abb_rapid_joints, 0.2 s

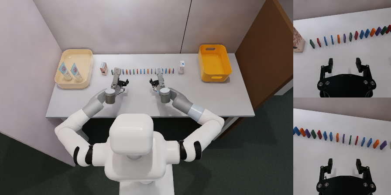R joints 51 42 -68 -105 85 23 -50, 574 -132 113, 85 15 -50, 17 -99 0, 59. L joints -46 43 59 -106 -83 32 47, 576 110 118, 84 -21 -50, -24 -97 0, 58. Camera -193 -46 1184, 50 -1 -87, -3 -100 -1
T_ROB_R: MoveAbsJ [51.2,42.0,-68.5,-105.0,84.8,22.5,-50.1], vmax, fine, tool0;
T_ROB_R: g_MoveTo 59.3;
T_ROB_L: MoveAbsJ [-46.2,42.6,59.4,-105.8,-82.8,31.7,47.4], vmax, fine, tool0;
T_ROB_L: g_MoveTo 57.8;

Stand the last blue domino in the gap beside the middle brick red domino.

T_ROB_R: MoveAbsJ [51.2,43.3,-68.0,-105.8,85.4,22.8,-49.8], vmax, fine, tool0;
T_ROB_R: g_MoveTo 59.7;
T_ROB_L: g_MoveTo 58.3;
